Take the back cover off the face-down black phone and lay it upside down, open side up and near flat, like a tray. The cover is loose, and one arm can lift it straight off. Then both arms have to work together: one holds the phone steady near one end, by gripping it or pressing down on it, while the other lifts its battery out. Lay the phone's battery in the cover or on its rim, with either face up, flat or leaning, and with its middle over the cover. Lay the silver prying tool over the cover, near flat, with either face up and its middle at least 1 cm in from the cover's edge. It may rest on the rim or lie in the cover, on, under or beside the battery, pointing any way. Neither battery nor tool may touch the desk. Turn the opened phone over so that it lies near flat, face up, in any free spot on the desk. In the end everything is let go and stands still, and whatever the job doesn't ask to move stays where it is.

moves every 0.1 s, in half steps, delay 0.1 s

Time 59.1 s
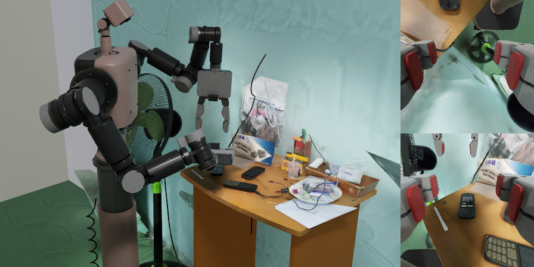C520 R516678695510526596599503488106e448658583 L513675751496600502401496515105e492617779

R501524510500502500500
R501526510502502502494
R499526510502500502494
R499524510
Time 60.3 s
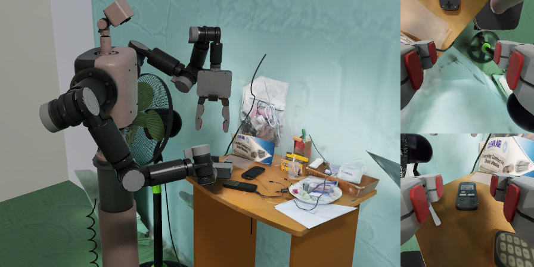C520 R517694701512526596599503487089e447659589 L513675751496600502401496515105e492617779

R501524512
R501524512500502500495
R501524510500502500495
R501524508
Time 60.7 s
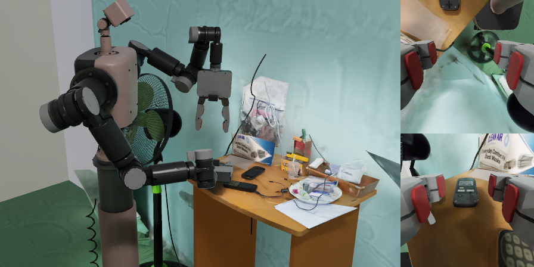C520 R517698703513526596599503486083e448658591 L513675751496600502401496515105e492617779

R501522508500500502494
R503520506500500502487
R501520506500500500493
R501512506
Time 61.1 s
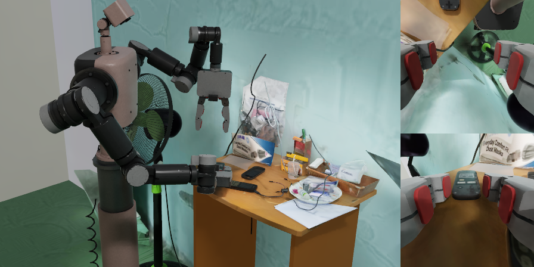C520 R517704704513526596599503486066e450657593 L513675751496600502401496515105e492617779

R501502506500500500492
R500500500500500500500
R500500500500500500512
R505504487498500498508
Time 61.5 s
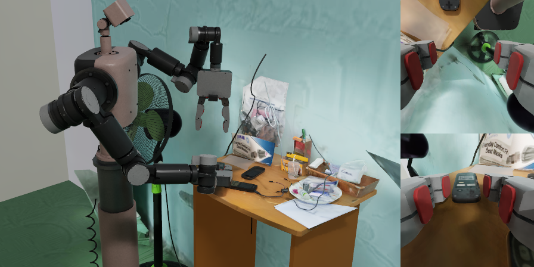C520 R517703705513525596599504486065e450656594 L513675751496600502401496515105e492617779

R501500490
R502500496
hold
hold
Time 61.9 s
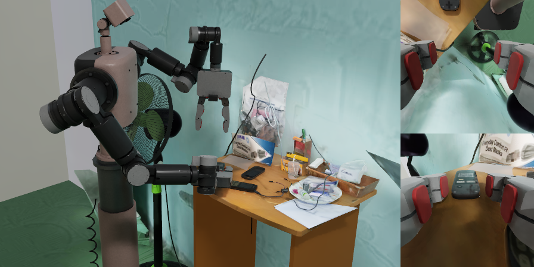C520 R518704704513526596599503486070e450656593 L513675751496600502401496515105e492617779

hold
hold
hold
hold
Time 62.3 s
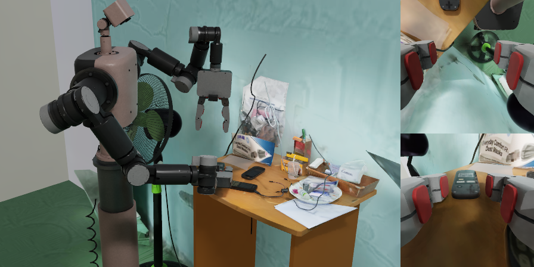C520 R518704704513526596599503486070e450656593 L513675751496600502401496515105e492617779

hold
hold
hold
hold
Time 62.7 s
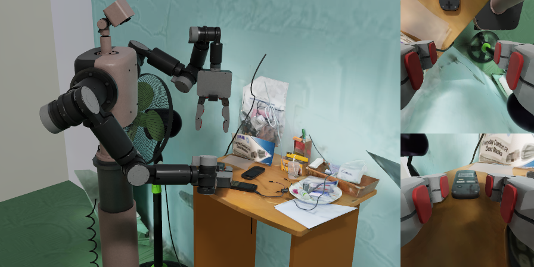C520 R518704704513526596599503486070e450656593 L513675751496600502401496515105e492617779

hold
hold
hold
hold
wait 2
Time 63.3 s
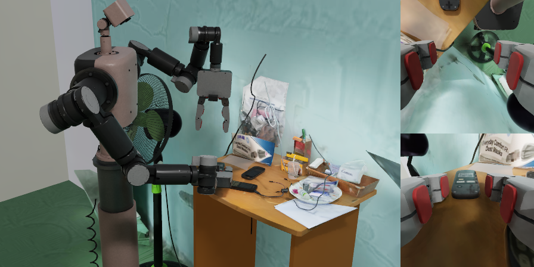C520 R518704704513526596599503486070e450656593 L513675751496600502401496515105e492617779

hold
hold
hold
hold
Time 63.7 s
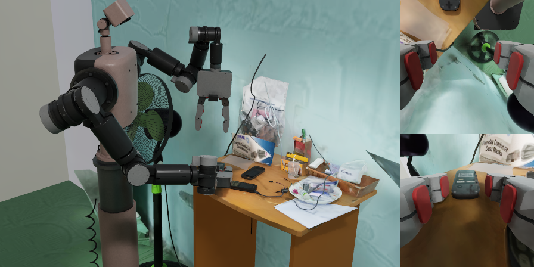C520 R518704704513526596599503486070e450656593 L513675751496600502401496515105e492617779

hold
hold
hold
hold
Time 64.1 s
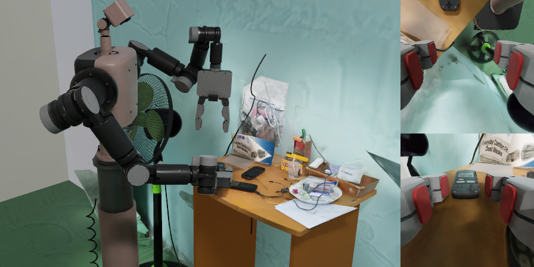C520 R518704704513526596599503486070e450656593 L513675751496600502401496515106e492617779

hold
hold
hold
hold
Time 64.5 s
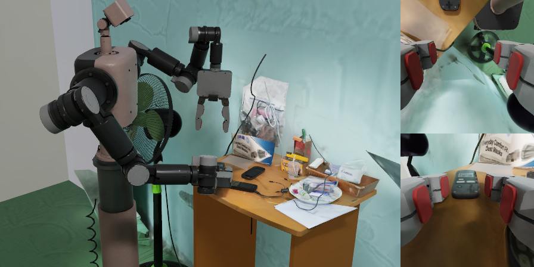C520 R518704704513526596599503486070e450656593 L513675751496600502401496515106e492617779

hold
hold
hold
hold
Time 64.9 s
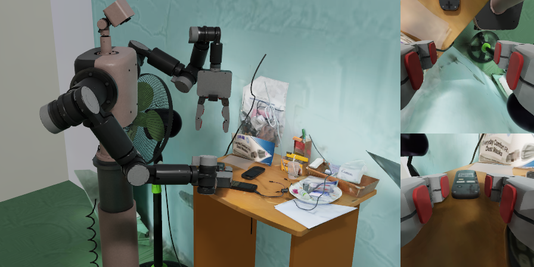C520 R518704704513526596599503486069e450656593 L513675751496600502401496515106e492617779

hold
hold
hold
hold
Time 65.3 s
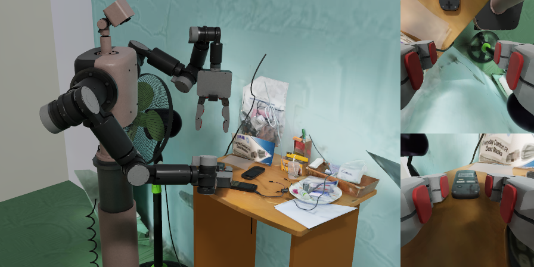C520 R518704704513526596599503486070e450656593 L513675751496600502401496515106e492617779

hold
hold
hold
hold
hold
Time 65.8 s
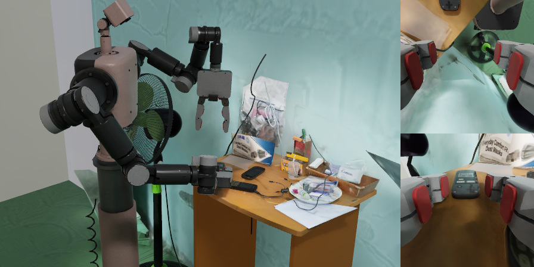C520 R518704704513526596599503486070e450656593 L513675751496600502401496515106e492617779

hold
hold
hold
hold
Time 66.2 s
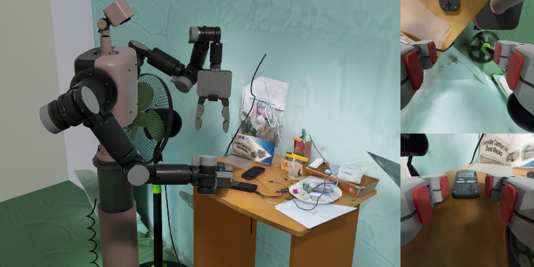C520 R518704704513526596599503486070e450656593 L513675751496600502401496515106e492617779

hold
hold
R500500500500500500475
R500500502500500500477
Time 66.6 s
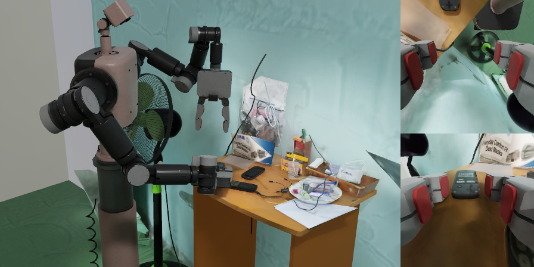C520 R518704704513525596599503486058e450656593 L513675751496600502401496515106e492617779

R500500504500500500509
R500500504
R501500506
R503500506
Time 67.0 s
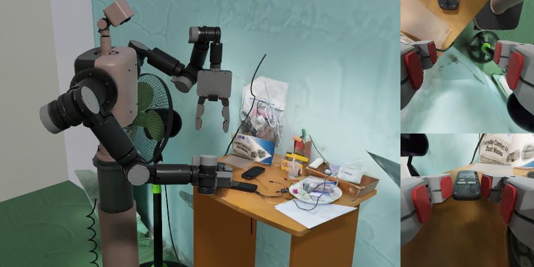C520 R517704704513526596599503486046e450656593 L513675751496600502401496515106e492617779

R503500506500502500509
R503500506e494506503
R498500504500500500506
hold
